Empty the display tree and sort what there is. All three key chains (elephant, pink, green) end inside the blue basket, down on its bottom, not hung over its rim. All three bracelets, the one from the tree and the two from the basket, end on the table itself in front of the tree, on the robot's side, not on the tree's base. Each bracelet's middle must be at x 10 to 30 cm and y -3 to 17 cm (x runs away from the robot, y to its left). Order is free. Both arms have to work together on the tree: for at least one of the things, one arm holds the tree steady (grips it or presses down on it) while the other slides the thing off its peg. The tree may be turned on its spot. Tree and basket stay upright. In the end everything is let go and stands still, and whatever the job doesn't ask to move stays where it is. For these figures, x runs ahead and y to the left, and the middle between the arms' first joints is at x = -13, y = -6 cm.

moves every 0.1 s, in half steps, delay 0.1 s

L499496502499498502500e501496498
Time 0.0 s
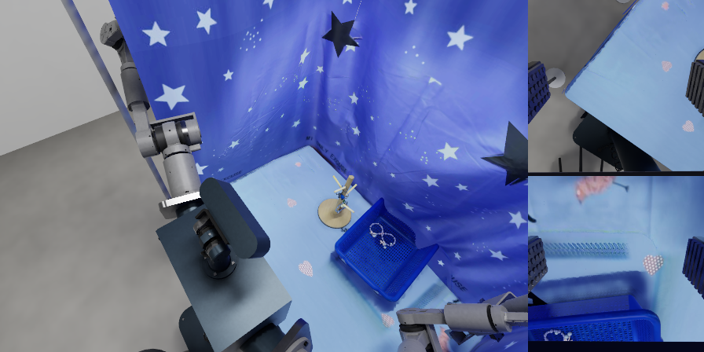C555 R637732282499600501418500443082e594706279 L460662438526595517594479473082e388618460

L495488504494492506500e502486497
L494472508488484507500e504474491
L493458514483476511500e507462486
L495446518481472511500e510450481
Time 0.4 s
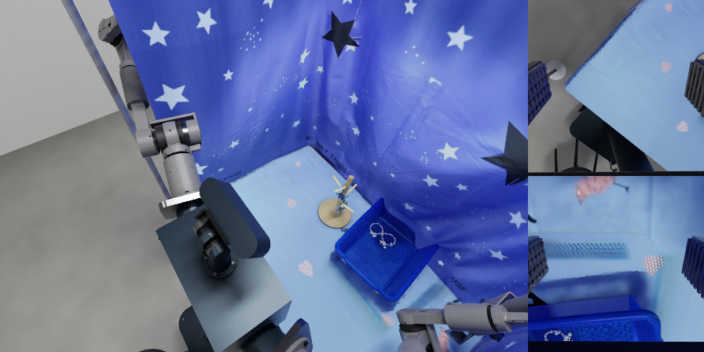C555 R637732282499600501418500443082e594706279 L460657440522597514596481482082e389614459

L495440518481470511500e513446477
L498436518480468508500e515444474
L501434517481468507500e516446472
L500438514484470506500e518450473
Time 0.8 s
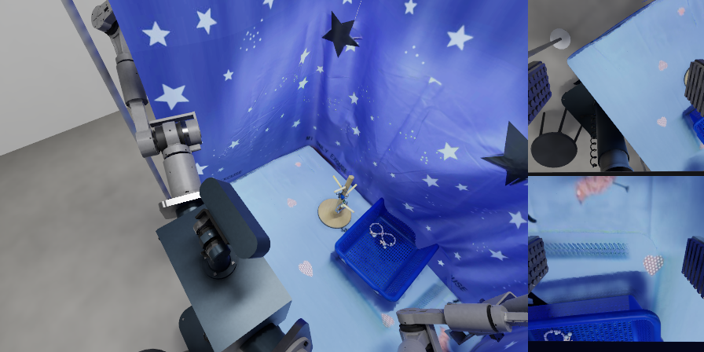C555 R637732282499600501418500443082e594706279 L460643445514599503599486507082e392603454

L501446510486474503500e515458477
L500458507489480502500e510470481
L499476504493488503500e507482490
L498494499e502496497
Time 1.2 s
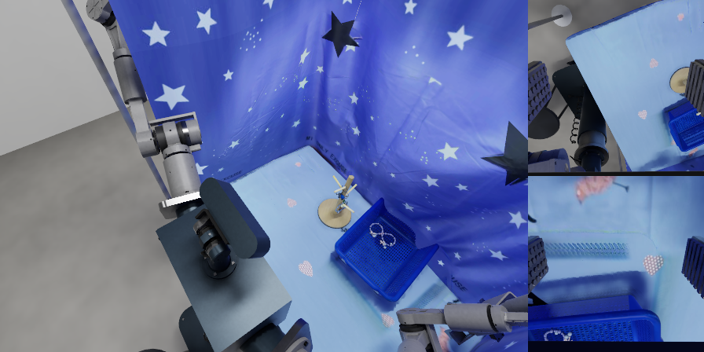C555 R637732282499600501418500443082e594706279 L461632447512599497596489525082e394595449

L497500498
L497502498
L497502498
L497502498
L497502498
L495504497
L495504497
hold
L498504499e499502502
L494512498494496506500e500502500
L488522499488492511500e503498499
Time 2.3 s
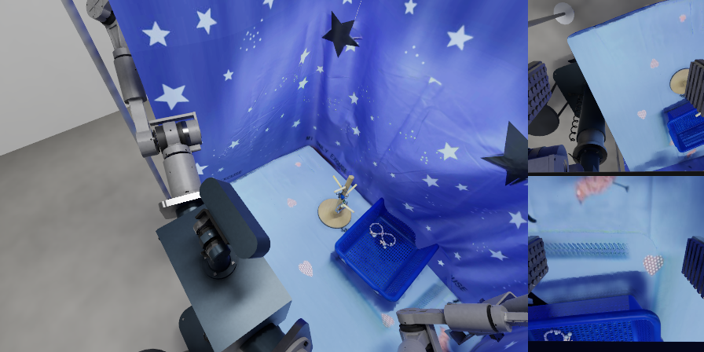C555 R637732282499600501418500443082e594706279 L460633447510599496596491527082e395594449

L482532502483488515500e503498499
L479536503479482517500e504498498
L476540503477478521500e507496497
L473542504476478522500e508496498
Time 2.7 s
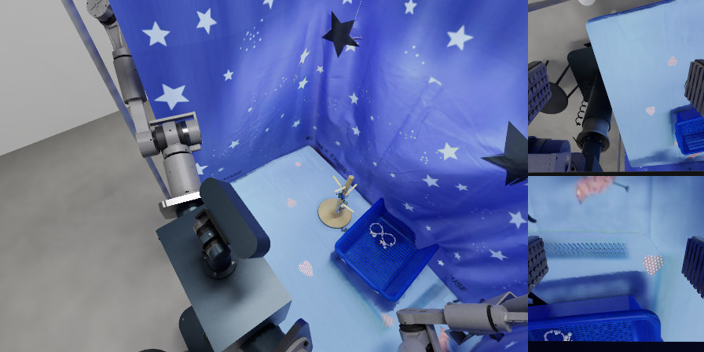C555 R637732282499600501418500443082e594706279 L456639447500598483593507537082e396593448

L471540505474476521500e508496498
L471538505474472521500e507498500
L472536506477472521500e507498500
L474532507479474517500e507498500
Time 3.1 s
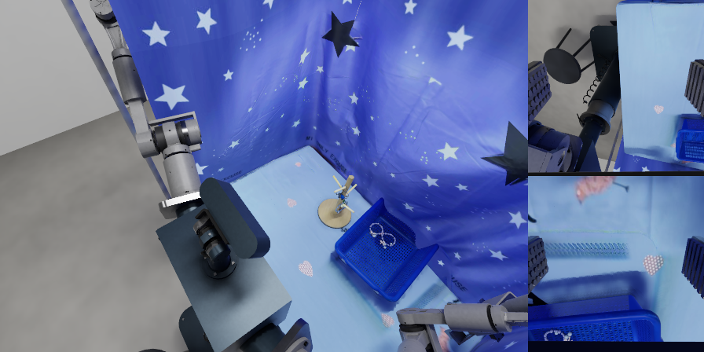C555 R637732282499600501418500443082e594706279 L451648448490593464582528550082e397593448

L477528506483476515500e504500501
L479522506487480513500e504500501
L485516504489484509500e503500502
L491510503494490506500e502502501
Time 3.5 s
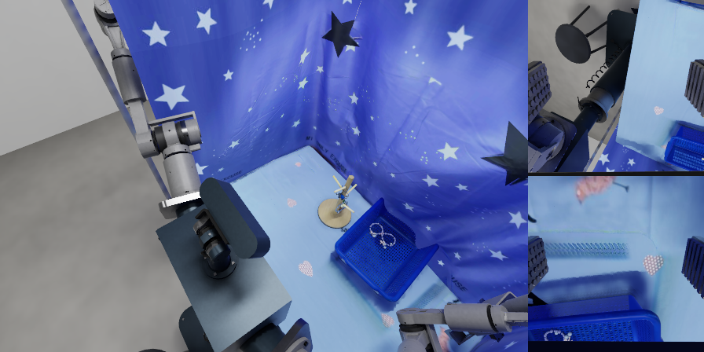C555 R637732282499600501418500443082e594706279 L446653450488587452569542559082e398592448

L496504499e500500500
hold
hold
hold
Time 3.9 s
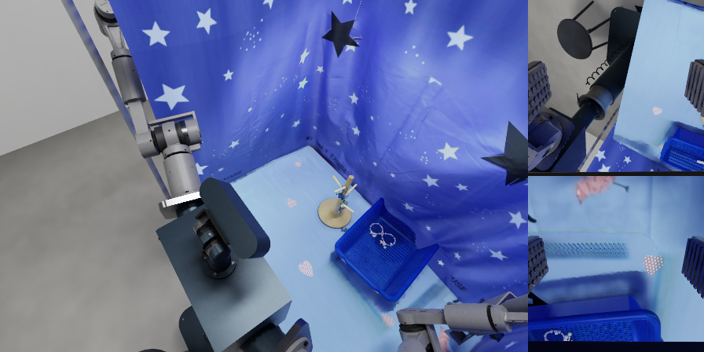C555 R637732282499600501418500443082e594706279 L445653450488586450567544560082e399592448

hold
L497504501497498501500e499502502
L492510502495492504500e502502501
L485520504492486509500e504498501
L476528508488478514500e507498500
L467532510488472518500e509498501
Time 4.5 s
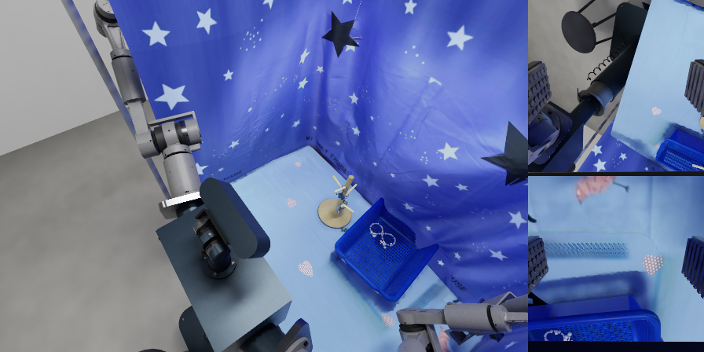C555 R637732282499600501418500443082e594706279 L443656450488583445559550563082e399592448

L462536511487468520500e509498501
L459538511487466520500e509498501
L455536511487464520500e508500503
L453532512490466519500e506500502
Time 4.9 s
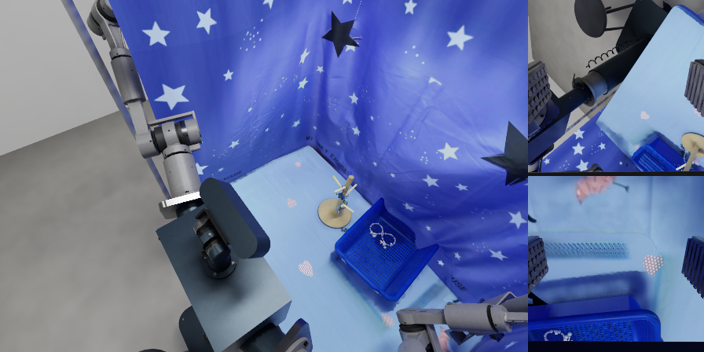C555 R637732282499600501418500443082e594706279 L435664452492575435536564568082e401592448

L455530511493468517500e504500501
L460524510493472514500e503500499
L468518508495478511500e503502502
L481510504497488508500e502500501
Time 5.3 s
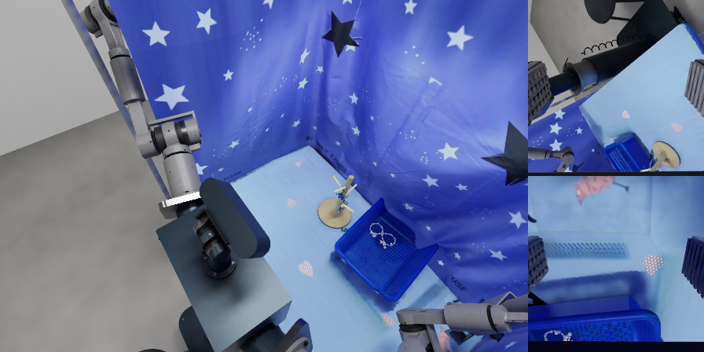C555 R637732282499600501418500443082e594706279 L426669455498571430512570570082e402592448

L493504500e500500500
hold
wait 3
L497502501500498500500e499498497
L486506503499492504500e500500500
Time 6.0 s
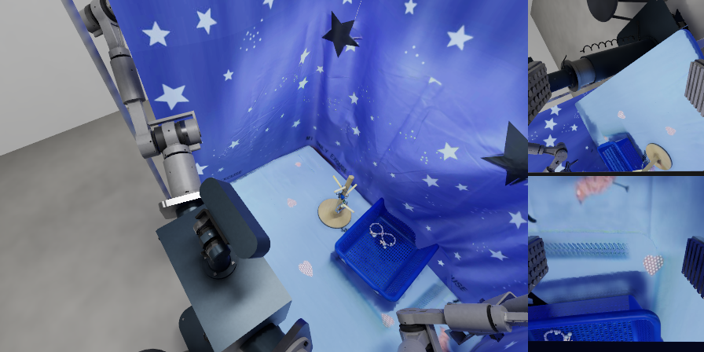C555 R637732282499600501418500443082e594706279 L424670455499570429508571570082e402592449

L471514507496486509500e499506504
L460522510496478514500e501510510
L447528511495472518500e501512510
L433528511494470520500e501514513
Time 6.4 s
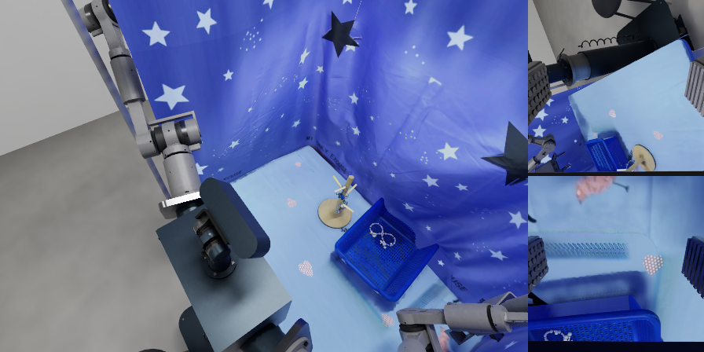C555 R637732282499600501418500443082e594706279 L418674456503569427494573568082e402593450

L421528510493466524500e500518514
L412528506496464528500e498518513
L403526501496464531500e497518512
L398518498496464531500e496520514
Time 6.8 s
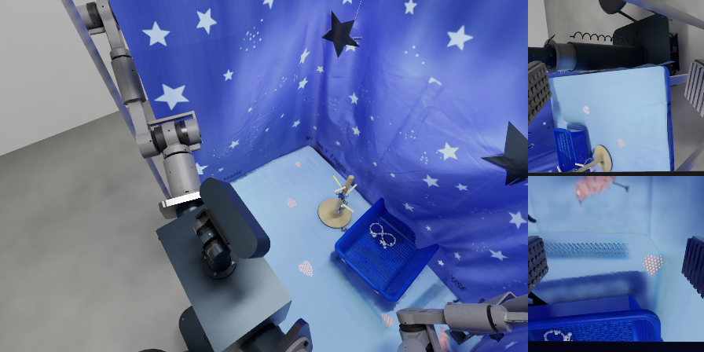C555 R637732282499600501418500443082e594706279 L401679458509567427464571561082e402597453

L396512494498466532500e496520514
L397506489498468532500e494520513
L401500487498472532500e492520512
L409496485499476531500e493518510
